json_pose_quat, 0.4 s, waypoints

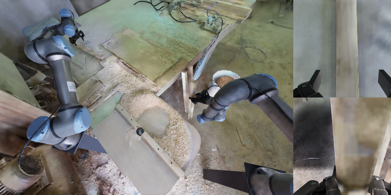R 615 -243 -307, 44 70 -56, 85 -53 0, 39. L 858 922 51, 13 31 -94, 92 -40 -1, 87. Camera -21 -56 716, 47 21 -86, 22 -97 -11
{"right": {"position": [0.615, -0.243, -0.307], "rotation": [0.228, -0.773, -0.427, -0.409], "gripper": 0.039}, "left": {"position": [0.858, 0.922, 0.051], "rotation": [0.096, -0.824, -0.541, -0.142], "gripper": 0.087}}

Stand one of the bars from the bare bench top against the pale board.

{"right": {"position": [0.665, -0.168, -0.339], "rotation": [0.216, -0.784, -0.433, -0.389], "gripper": 0.020}, "left": {"gripper": 0.088}}
